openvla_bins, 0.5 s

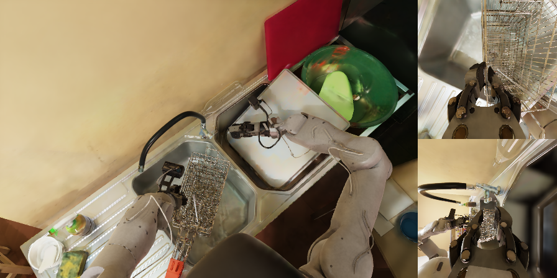R 86 -34 1192, -96 3 27, 28 17 95, 24. L -100 194 1091, 22 -3 97, 95 22 -21, 3. Camera 1305, 0 -40 -91

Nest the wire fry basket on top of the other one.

128 128 128 128 128 128 50 129 132 137 128 128 128 0
